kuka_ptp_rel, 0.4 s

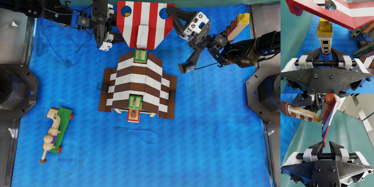R joints -21 12 55 13 -77 -113, 206 -80 182, 56 81 17, -34 4 94, 19. L joints 43 19 40 63 -41 -31, 217 62 42, 2 -87 -49, -100 -1 -1, 34. Camera -138 9 678, 20 0 -98, 1 -100 0

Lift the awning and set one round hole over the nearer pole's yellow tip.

R: GRIP(19.1)
L: PTP_REL {A1 0.04, A2 0.00, A3 -0.02, A4 0.47, A5 0.00, A6 -0.37}
L: GRIP(59.8)
